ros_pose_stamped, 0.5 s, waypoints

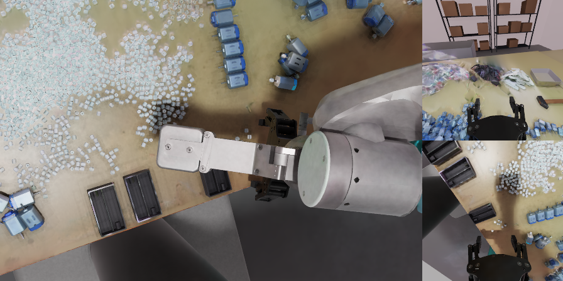R 198 -145 54, -7 -8 -99, 91 -42 -3, 69. L 570 232 254, 96 -13 -26, -14 -99 -1, 70. Camera 346 94 694, -16 -26 -95, -27 -91 30
right_pose: {position: {x: 0.1980, y: -0.1446, z: 0.0537}, orientation: {x: 0.842, y: 0.537, z: -0.050, w: 0.017}}
right_gripper: {position: 0.0685}
left_pose: {position: {x: 0.5695, y: 0.2316, z: 0.2536}, orientation: {x: 0.791, y: -0.058, z: 0.607, w: 0.038}}
left_gripper: {position: 0.0700}

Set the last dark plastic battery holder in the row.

right_pose: {position: {x: 0.2003, y: -0.3068, z: 0.0539}, orientation: {x: 0.956, y: 0.278, z: -0.094, w: 0.028}}
right_gripper: {position: 0.0700}
